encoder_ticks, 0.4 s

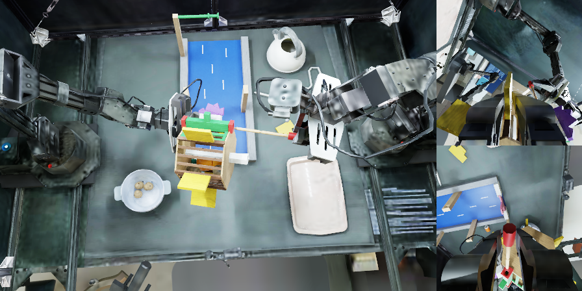R joints 22 -9 -12 -11 94 35, -103 -133 358, 6 33 -94, -97 25 3, 14. L joints 7 2 53 25 -65 -139, -43 25 237, -28 -95 12, 58 -7 81, 6. Camera -316 27 970, 32 -1 -95, -6 -100 -1
2303,1941,1909,1927,3117,2450,14,2123,2065,2648,2332,1307,471,6

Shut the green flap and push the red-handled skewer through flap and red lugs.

2280,1949,1904,1922,3103,2438,11,2122,2070,2648,2327,1308,471,0
